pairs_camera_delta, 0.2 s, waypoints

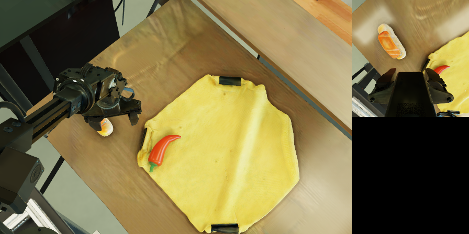R -109 5 791, 0 36 93, 98 -17 7, 55. Camera 824, 0 -37 -93

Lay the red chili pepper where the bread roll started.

position x=+42 y=+24 z=-8 rotation rx=-0.2 ry=+6.7 rz=+17.1 grip=+1
